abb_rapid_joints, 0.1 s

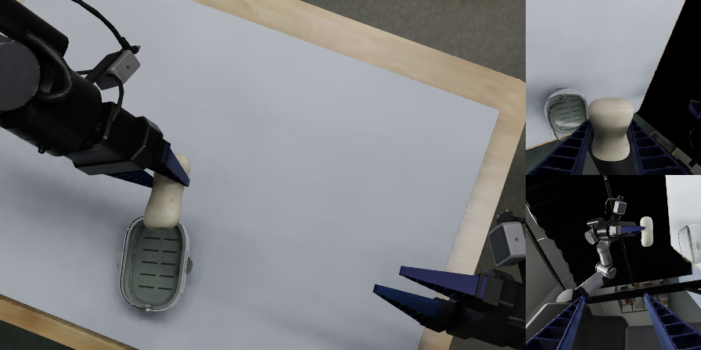R joints -26 -32 30 -42 -142 99 -115, 260 -84 257, 0 99 15, -25 14 -96, 76. L joints -12 52 -15 -95 88 76 66, 285 199 174, 0 -62 -79, 26 -76 60, 47. Camera 160 29 1125, 18 7 -98, 36 -93 0
T_ROB_R: MoveAbsJ [-25.9,-31.5,30.1,-42.2,-142.1,98.8,-115.3], vmax, fine, tool0;
T_ROB_R: g_MoveTo 76.3;
T_ROB_L: MoveAbsJ [-12.0,51.8,-15.1,-94.9,88.3,75.5,65.5], vmax, fine, tool0;
T_ROB_L: g_MoveTo 46.6;

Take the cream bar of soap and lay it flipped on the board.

T_ROB_R: MoveAbsJ [-26.0,-31.7,30.5,-42.2,-142.4,98.7,-115.5], vmax, fine, tool0;
T_ROB_R: g_MoveTo 76.5;
T_ROB_L: MoveAbsJ [-13.2,53.5,-17.5,-96.2,81.7,75.4,61.0], vmax, fine, tool0;
T_ROB_L: g_MoveTo 30.2;
